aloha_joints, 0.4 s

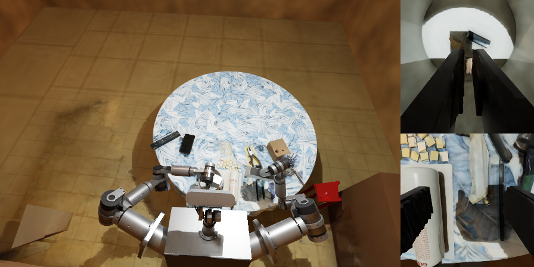R joints 141 -81 -79 -120 22 136 37, 318 -261 114, 22 11 -97, -12 -98 -14, 71. L joints 7 103 -30 -75 -54 104 -71, 268 -2 68, -1 0 -100, -44 -90 1, 8. Camera -123 20 1351, 51 3 -86, 6 -100 -1
[0.114, 1.798, -0.527, -1.312, -0.939, 1.822, -1.241, 0.11, 2.462, -1.415, -1.382, -2.088, 0.389, 2.366, 0.652, 0.98]

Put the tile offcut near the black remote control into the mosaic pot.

[0.114, 1.797, -0.527, -1.312, -0.939, 1.822, -1.241, 0.32, 2.476, -1.417, -1.385, -2.077, 0.388, 2.374, 0.650, 0.97]
